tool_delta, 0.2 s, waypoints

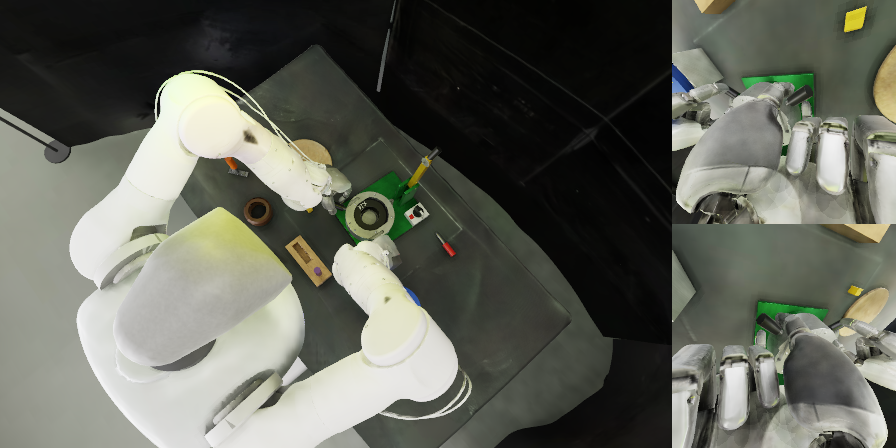R 77 1052 181, -25 97 5, -97 -24 -9, 28, tips -49 -78 198, -46 -113 198, -27 -77 97, -7 -79 92, 11 -87 82. L -17 1052 317, -5 96 -27, 43 26 87, 26, tips -47 76 195, -48 111 195, -27 78 99, -5 79 94, 13 85 84. Camera 1119, -2 97 24, 100 2 0

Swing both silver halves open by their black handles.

R501499510499500500490t501497499i501504499 L501503511500500501491t501503499i501497499
